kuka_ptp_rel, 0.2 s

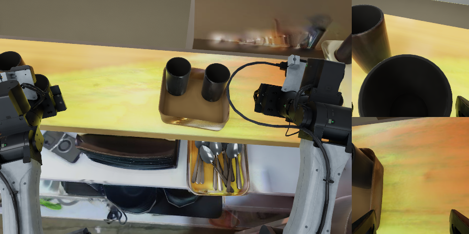R joints -7 91 121 -79 -11 0, 368 -242 374, 66 11 -75, 0 -99 -15, 70. L joints 20 71 74 -33 1 0, 364 360 319, 81 28 -51, 33 -94 0, 98. Camera -3 5 942, 46 -2 -89, 5 -100 5

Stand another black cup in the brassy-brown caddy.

R: GRIP(70.2)
L: PTP_REL {A1 -0.02, A2 0.72, A3 -0.15, A4 0.84, A5 -0.02, A6 -0.01}
L: GRIP(98.2)
